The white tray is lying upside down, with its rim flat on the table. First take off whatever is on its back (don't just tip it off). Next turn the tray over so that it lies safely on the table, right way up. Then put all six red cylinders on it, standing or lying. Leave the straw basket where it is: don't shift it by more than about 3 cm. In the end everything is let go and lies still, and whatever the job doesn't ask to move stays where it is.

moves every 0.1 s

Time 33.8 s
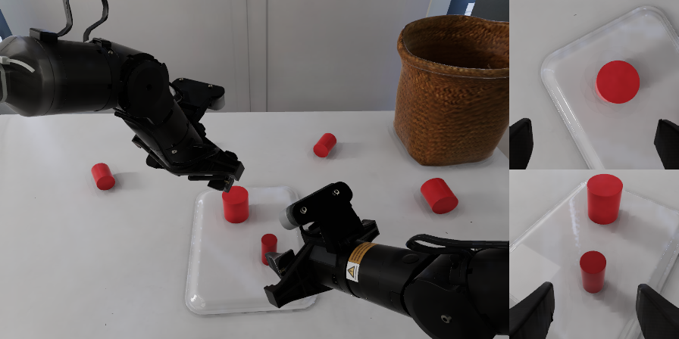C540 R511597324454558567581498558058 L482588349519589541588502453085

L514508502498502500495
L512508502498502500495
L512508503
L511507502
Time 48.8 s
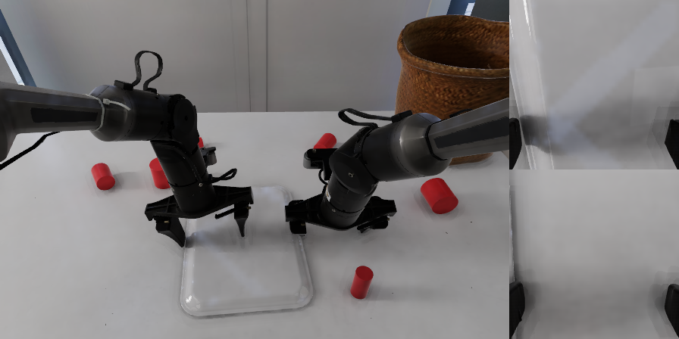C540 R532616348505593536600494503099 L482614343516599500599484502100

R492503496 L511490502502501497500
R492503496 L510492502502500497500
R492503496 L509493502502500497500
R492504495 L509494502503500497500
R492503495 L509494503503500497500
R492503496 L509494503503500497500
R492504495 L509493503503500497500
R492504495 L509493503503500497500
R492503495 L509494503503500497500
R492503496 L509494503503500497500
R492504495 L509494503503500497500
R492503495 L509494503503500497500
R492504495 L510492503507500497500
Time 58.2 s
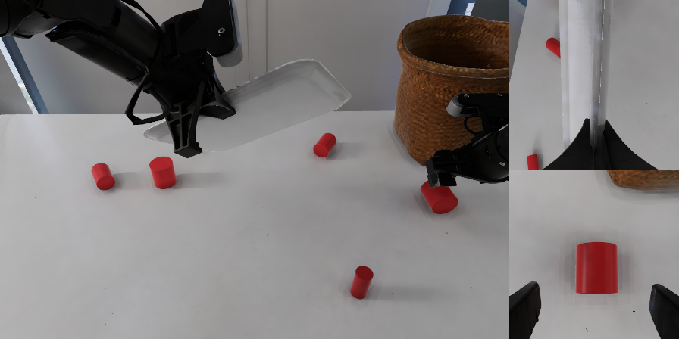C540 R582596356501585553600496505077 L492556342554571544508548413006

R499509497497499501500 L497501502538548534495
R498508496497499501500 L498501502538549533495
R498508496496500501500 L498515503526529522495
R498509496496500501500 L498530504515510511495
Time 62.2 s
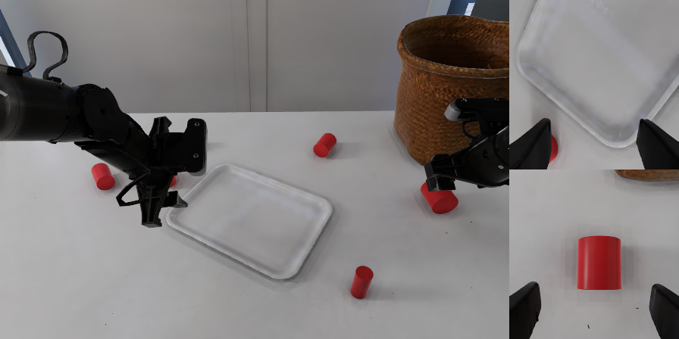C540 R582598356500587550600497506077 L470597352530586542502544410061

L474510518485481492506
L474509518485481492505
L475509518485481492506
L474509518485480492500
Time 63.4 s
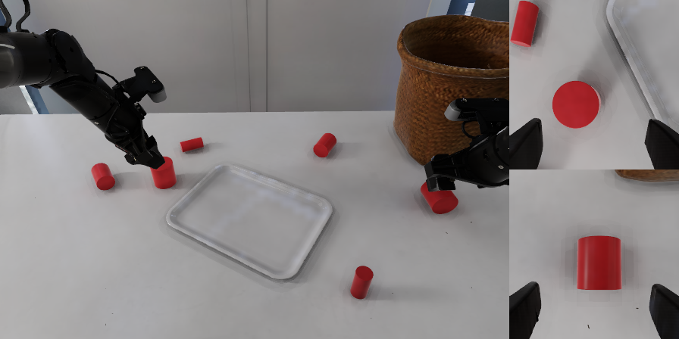C540 R582598356500587550600497506077 L454594374531589534554513417074

L489510501492494497507
L490510501492494497500
L489511501492494498500
L490511500492494498500
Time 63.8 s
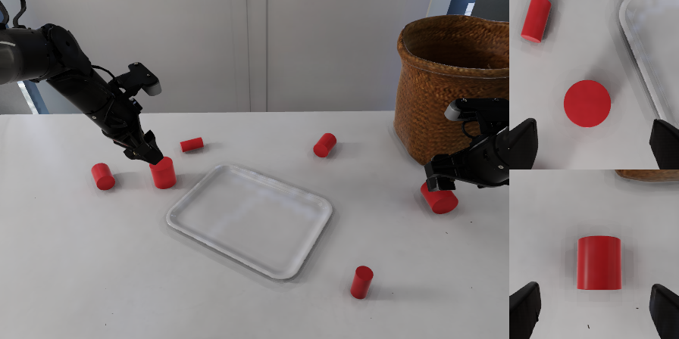C540 R582598356500587550600497506077 L452594376532589532558509419078

L490511500492494498500
L490511499493495498500
L492511497494496499500
L493511495494498499500
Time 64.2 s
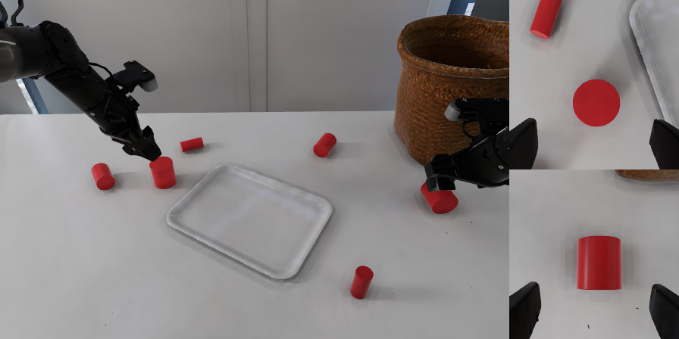C540 R582598356500587550600497506077 L451594378532589531562505422078

L495511494495499500500
L495511494495499500500
L495511494495499500500
L495511494495499500500
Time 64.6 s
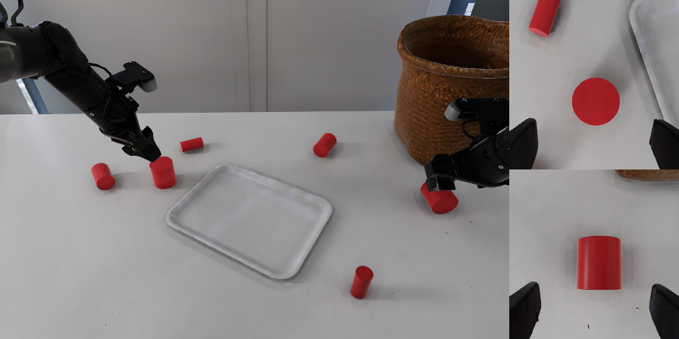C540 R582598356500587550600497506077 L450594378532590530563503422078

L496509495496499500500
L497506497
L499504498
L499503498
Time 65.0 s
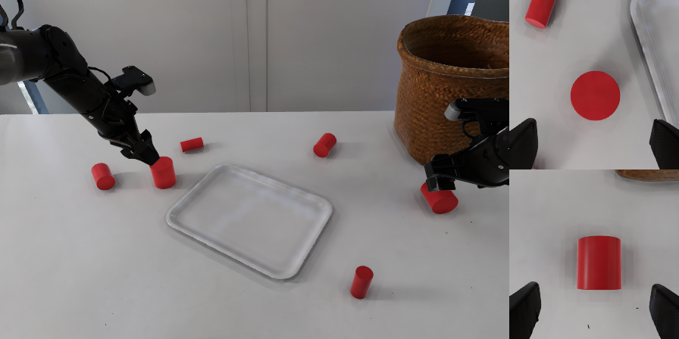C540 R582598356500587550600497506077 L449596377532590528563502423078

L499502498
L500502498
hold
hold
hold
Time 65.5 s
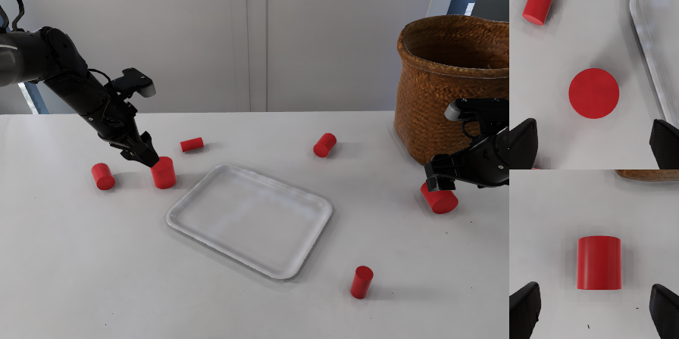C540 R582598356500587550600497506077 L449596377532591528564501423078

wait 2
R501511505 L503511504
R501523510 L506522507
R501530515 L510531510
R501530519 L513535511
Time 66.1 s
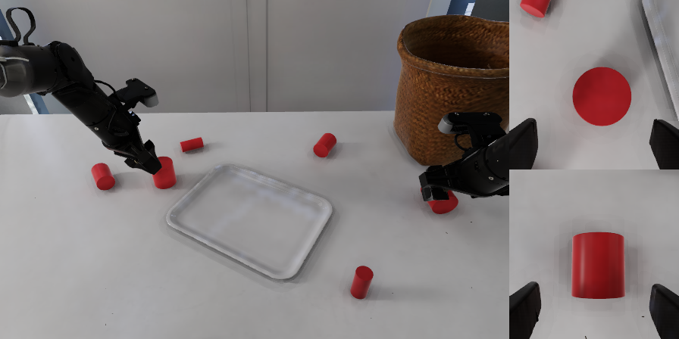C540 R583606357500588548600497506077 L449603378531591527565501424078

R500524519 L514530511
R500518519504500499500 L513524510
R499510516504500499500 L511515509503502499500
R500505514503500499500 L509508509503502499500
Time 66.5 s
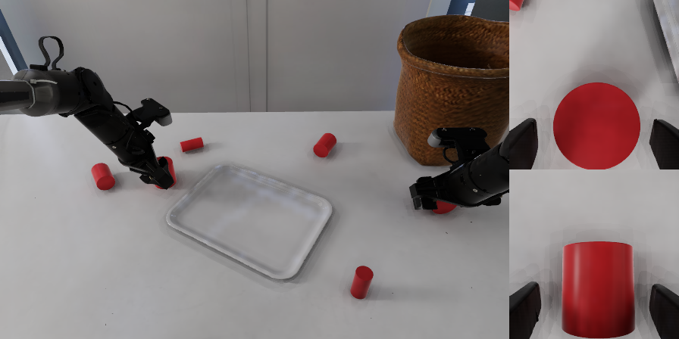C540 R582614361500588548600497505077 L453612379531591525564499424078

R500500511503500499460 L507501508504502500460
R500497508503500499460 L506498507503501500460
R500496506503500499460 L505496506503501500460
R500496506502500499460 L504496506503501500460
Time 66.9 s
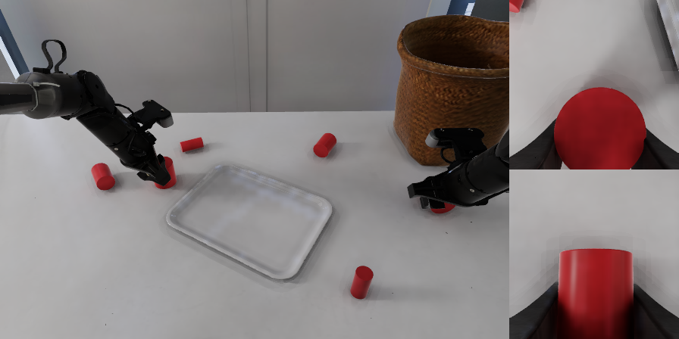C540 R582615362500587549600497506044 L453613380532591526564499424044

R500496505502500499460 L504496506503502500460
R501496505502500500460 L505497505503502500460
R501496504 L504497505503501500460
R499479503 L504479502
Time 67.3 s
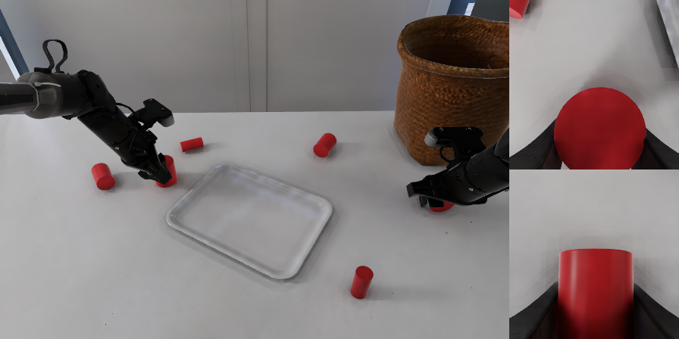C540 R582614362500587549600497506044 L453613381532591527564501423044

R497462502 L504462499
R483450499 L515450491
R470446496 L525444483
R475464495 L520461485
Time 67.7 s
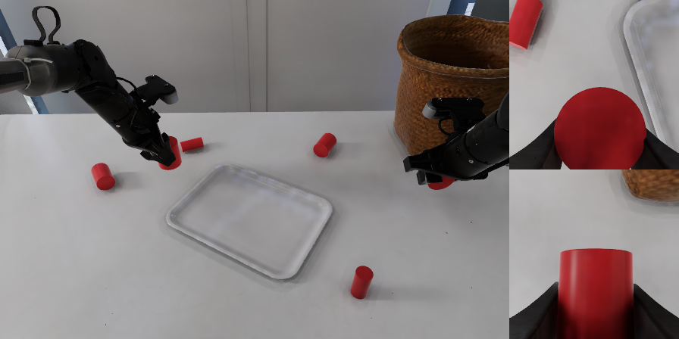C540 R576600364500586551600496506044 L459599379532590529563502423044

R487482495 L511480490
R498494496 L501493495
R502496497 L495497497
R501496497 L495496497
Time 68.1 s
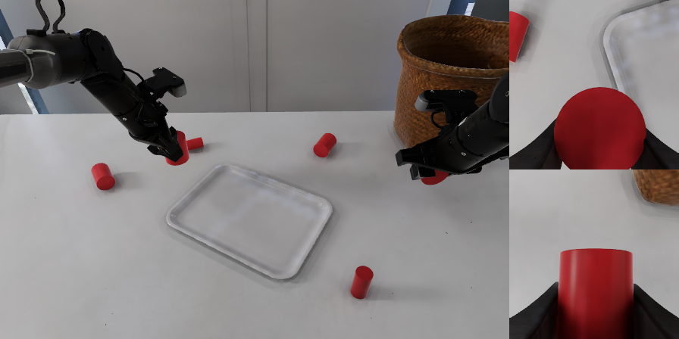C540 R574598363500587550600497506044 L462597378533590528563502422044

R501496498 L495496498
R501496498 L496497498
R501497499 L497497499
R501498499 L497498500
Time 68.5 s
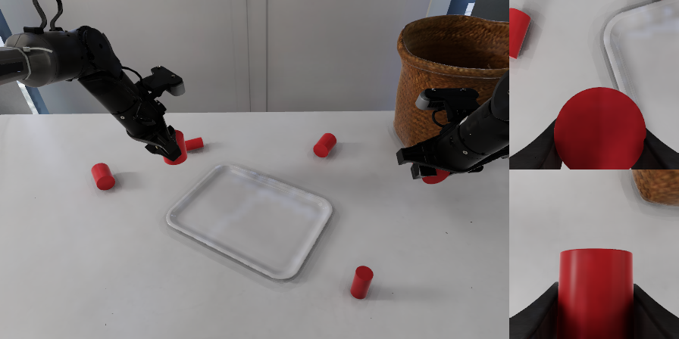C540 R574597363500587550600496506044 L461596377532591528563502423044

hold
hold
hold
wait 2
R490501499500499500490 L511503499499495500490
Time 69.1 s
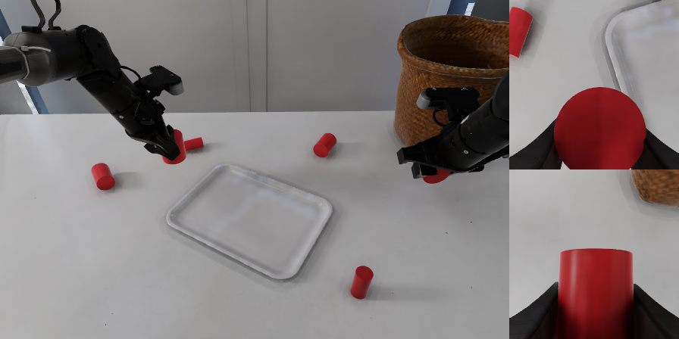C540 R574597363500587550600496506044 L461596377532591528563502423044

R480502498500498500490 L521504498498489500490
R471503497500497500490 L533506497498484500490
R465504496500496501490 L542507497499481500490
R464505496500497501490 L544507498500480499490
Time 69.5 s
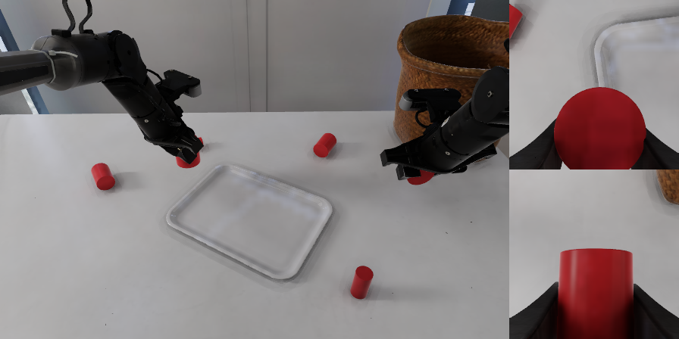C540 R566597362499587550600497508044 L470597376525592530577500436044

R465505496500497500490 L542507499501479499490
R465504496500497500490 L541509500502478498490
R465504496500497500490 L540511501503478498490
R465505496500497500490 L532520502503483498490
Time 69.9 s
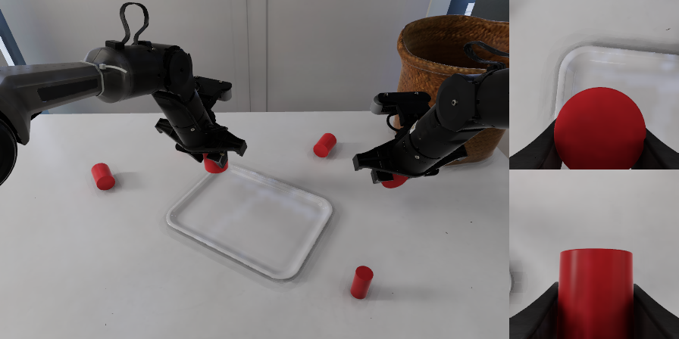C540 R555598361497587549599497511044 L483600374517592536590501456044

R465505496500497501490 L525528503503488498490
R465505496500497501490 L514530504502494499490
R464506497500497501490 L507531503
R464506498501497500490 L504526502
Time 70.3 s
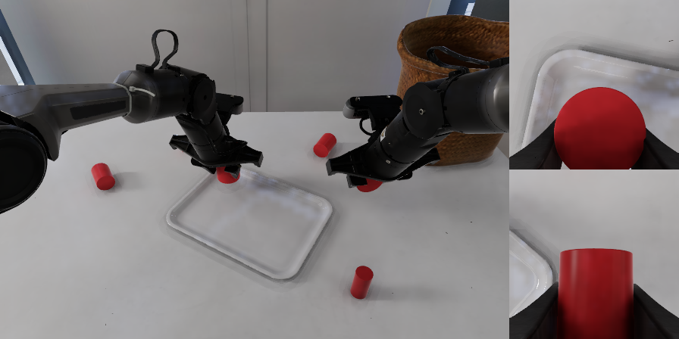C540 R544598359496587549599497514044 L487607375515591539593500464044

R464506498501496500490 L504521501
R464506498501497500490 L504514500500501500525
R463506499500497501490 L504510500500501500524
R463506499500497501490 L504509499500501500520
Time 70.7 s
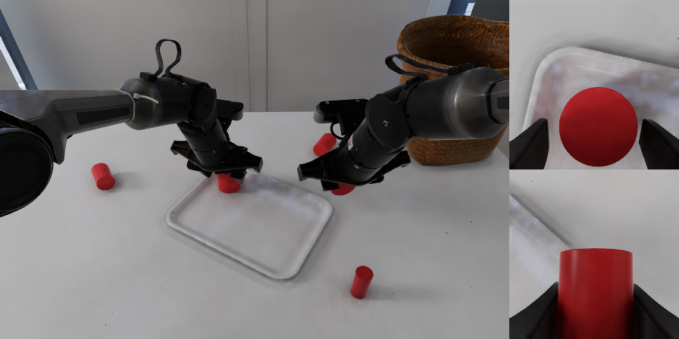C540 R533599359494586550598497517044 L487609375515591540593500464065

R464507498500497500490 L504509499
R465509496 L503494496
R466511496499498500490 L502479493
R476510497 L501480493
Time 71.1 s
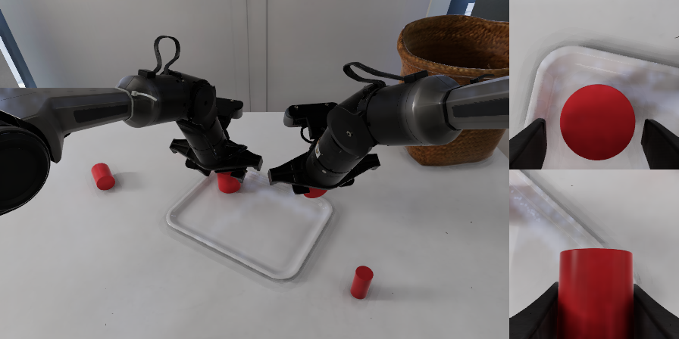C540 R522600358492586550598497520044 L486607374514591539593501464067

R481518497 L497470498502498500500
R483526498499498499490 L494463503504494500500
R485524499 L494468504504494500500
R489525500 L489478513506490500505
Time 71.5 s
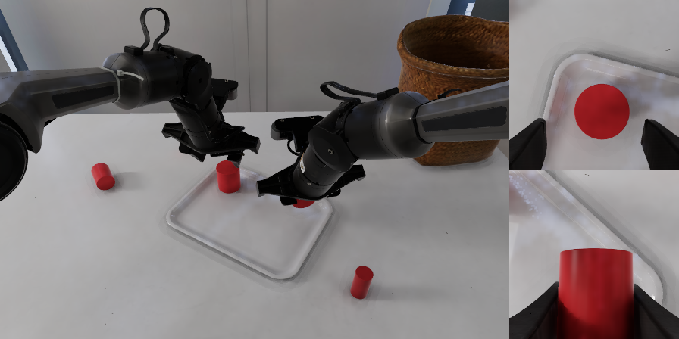C540 R519605358493587550598496520044 L485598375512590542595502470068

R492525500 L484490521508486500505
R494524499 L479498527509482500505
R496522497 L478501532511481499500
R497517496499499500523 L477505533511481499505
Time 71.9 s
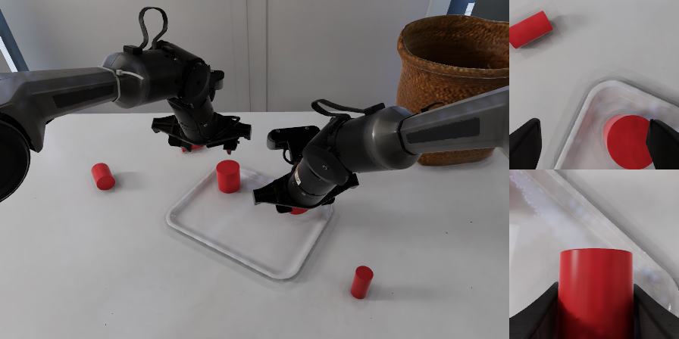C540 R517610358492586551598497521046 L478597382503585552599504488074

R497512496499499500523 L478506533511481499500
R497510496499498500519 L478506533512481498505
R498510496 L478505533512481498500
R499496492 L480504531511483498500
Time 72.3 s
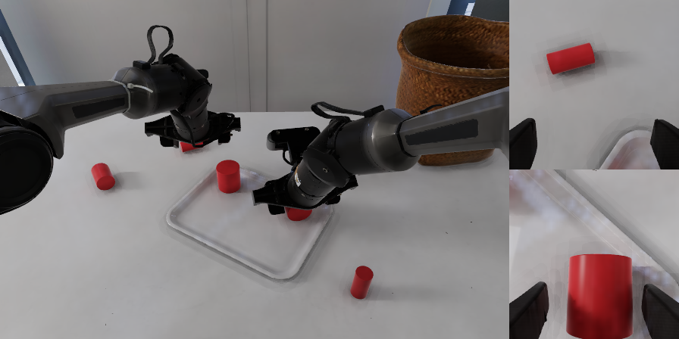C540 R517610359492585551598497521066 L472599391492580560600503508079

R500481489 L481504528510485499500
R501475489 L485503522508489499500
R505476504501507499500 L491502514505493499500
R509482519504515499500 L496501508503497500500
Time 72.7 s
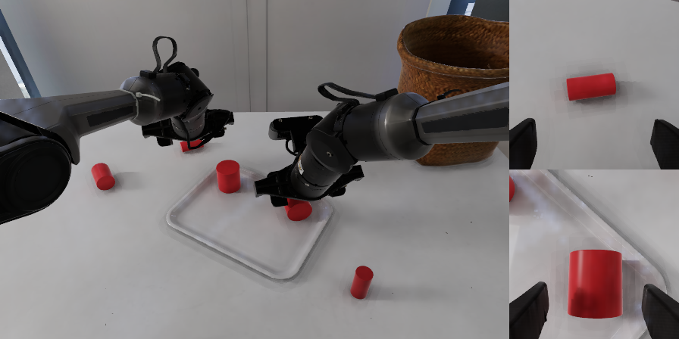C540 R518604357493586550598497520066 L467600398484574565597501522080

R513488532506520499500 L498500504
R515496538507522498500 L499500503
R515503539507522498500 L500501503
R516504539507523498500 L500501502
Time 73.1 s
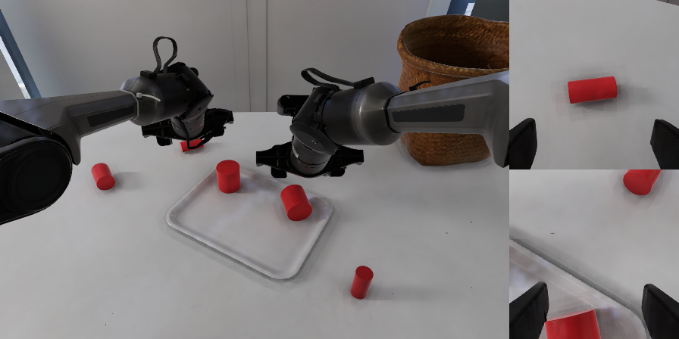C540 R522601370508580559600495493066 L467600398484574566597501524080

R516503539508522498500 L500500502
R517502539508522498500
R513502526505515499500
R513502523505514499500
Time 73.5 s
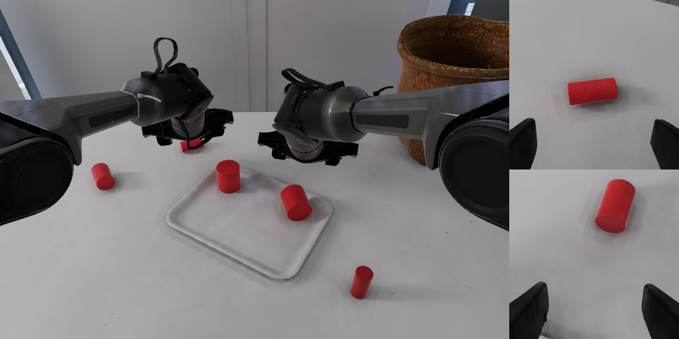C540 R526601381521575562596495472066 L467600399483573566597501523080

R513503523505513498500
R513502524505513498500
R512502516503510498500
R511502513503508498500
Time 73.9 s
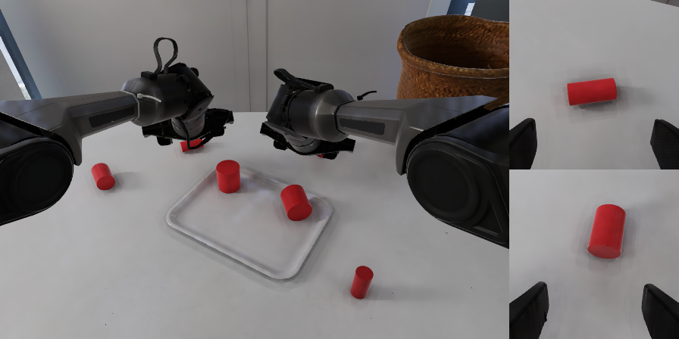C540 R528601388529571564592497462066 L467600399484573566597501523080

R509502512503508499500
R508502512503507499500
R509502510502506498500
R509502509501506498500
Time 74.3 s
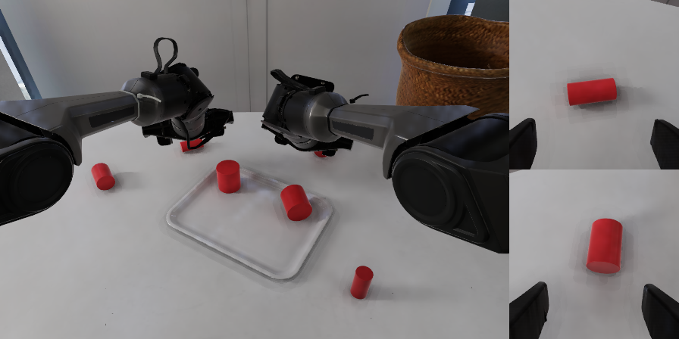C540 R530601391533569564590498456066 L467600399484573566597501523080

R508502509501506498500
R508502509501506499500
R507503507501505499500
R506503504501504499500
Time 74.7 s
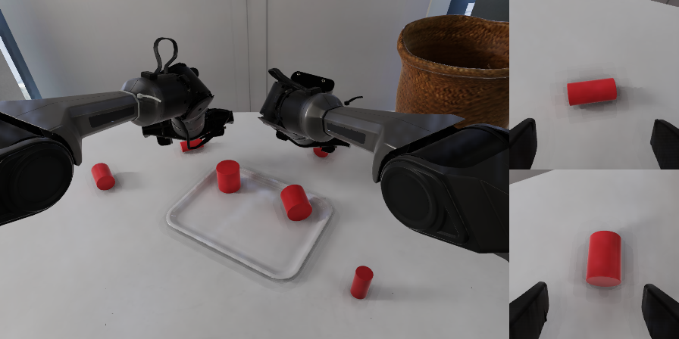C540 R531601394536568564588499452066 L467600399484573566597501523080

R505503501
R505502500
R504502500
R504502500
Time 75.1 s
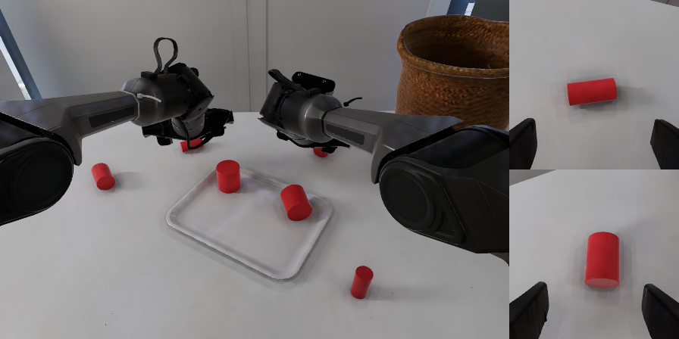C540 R531602394537567564587499450066 L467600399484573566597501523080

R503502500
R502502500
hold
hold
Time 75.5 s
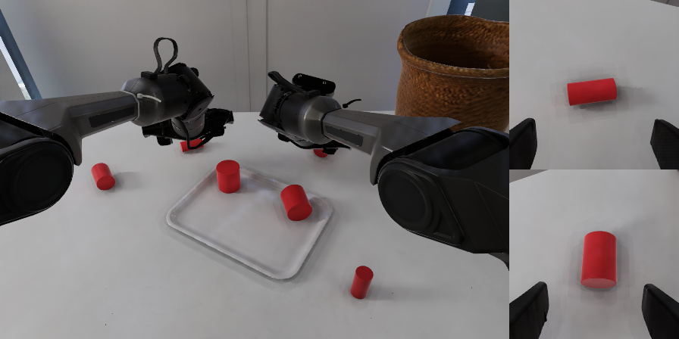C540 R532602394538567563586498450066 L467600399484573566597501523080

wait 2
R504509506503502497500 L498510507
R507519513507504495500 L497520514
R510525518507504495500 L495528519
R512527521506504496500 L493530521
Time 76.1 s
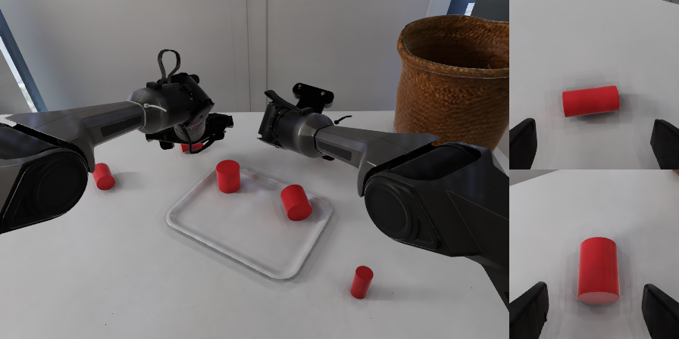C540 R534607398543562566585497447066 L466605403483573567597500524080

R512521520503502498500 L494525519
R512514518 L495520516
R509508513 L497514511
R505505510 L498510507
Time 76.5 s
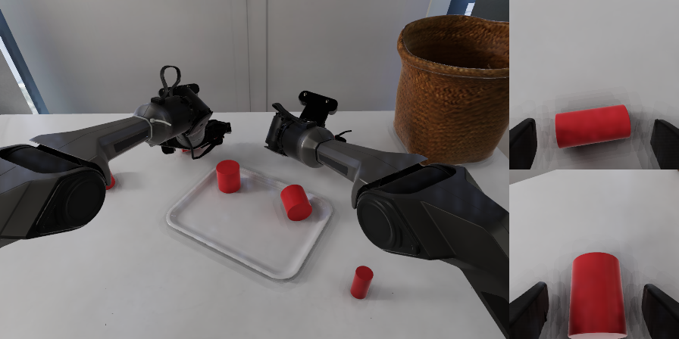C540 R538613404546559567583498445066 L464613409484572567597500523080

R501504505500499500460 L499507502498499500460
R499503501499499500460 L499504499498499500460
R498502499499499500460 L499503497498499500460
R498501499499499500466 L499502497498499500460
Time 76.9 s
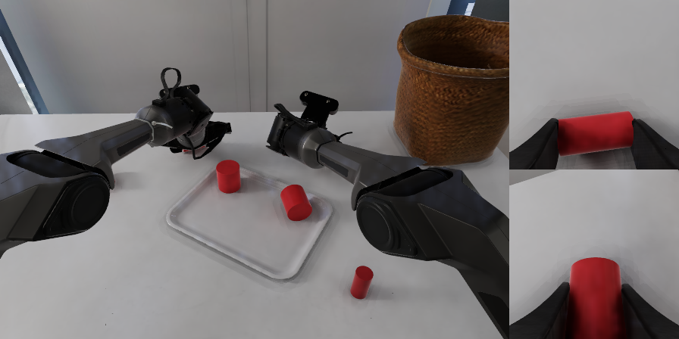C540 R539614405546559567583497445034 L464613410484572567597500524050

R498502499499499500467 L499502497498499500460
R498502499499499500467 L499502497498499500460
R497484498 L500484496
R497466496 L501467495
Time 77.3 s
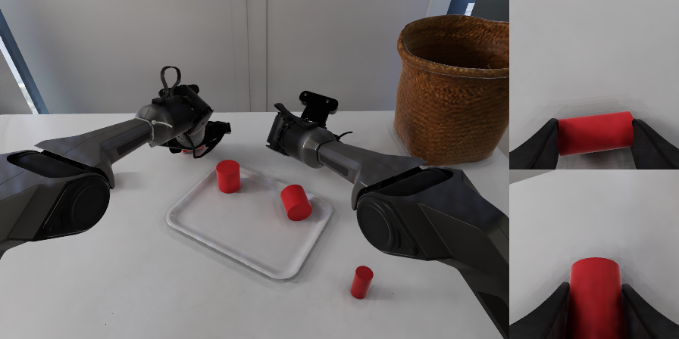C540 R539613405546559566584496445034 L464613409483574565597501524050

R488453486 L509454484
R480443477 L517443475
R483458481 L516457480
R486479487 L512478487
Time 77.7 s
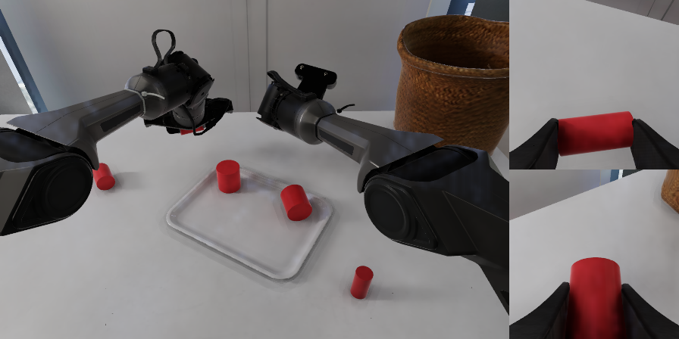C540 R534598401546558567584498445034 L467598405484573566597500524050

R493495494 L506495494
R500501496 L500501496
R502500497 L499499497
R501500498 L500499498
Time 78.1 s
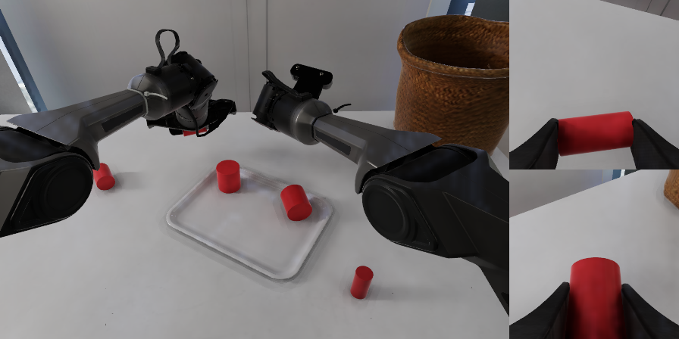C540 R533598400545559567584497446034 L468598403483574565597501524050

R501499498 L501497499
R500497499 L502496499
R500497500 L502496499
R499497500 L502498499
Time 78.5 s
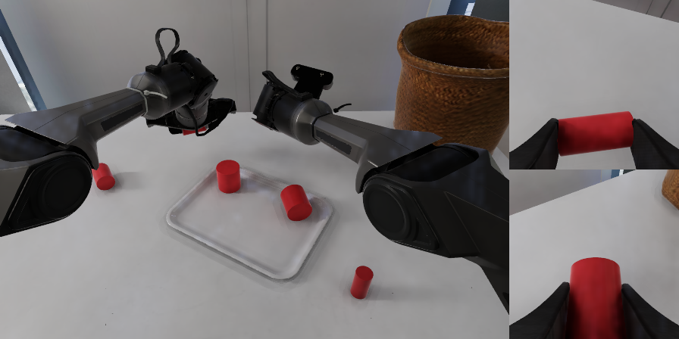C540 R533598399546559566584496445034 L468597403483574566597501524050

R499498500
hold
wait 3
R492503497497495500490
R485506494494490500490
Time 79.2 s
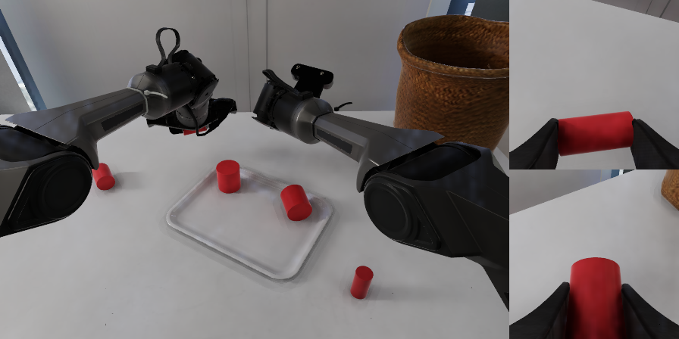C540 R534598399546560566584496446034 L468597403483574566597501524050

R476509490491483501490
R470511487490479501490
R467512484491477502490
R465511481491476502490
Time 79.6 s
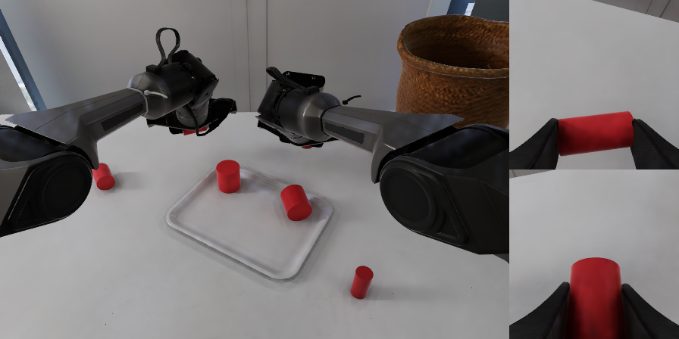C540 R526601394531569566593492465034 L468597403483574566597501524050

R465510478492476502490
R465509476493476503490
R466507473494476504490
R466505470495476504490
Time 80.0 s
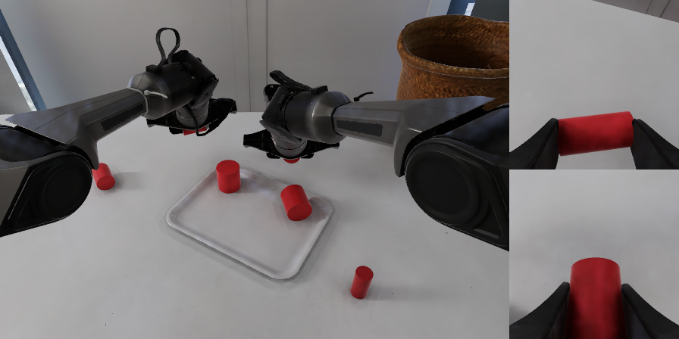C540 R517603386512576564599493490034 L468597403483574566597501524050

R468503468497476504490 L502502488497505501490
R469501467498477505490 L505503476494510502490
R472499466500478506490 L509503467491515502490
R474497465501478506490 L513502463490518501490
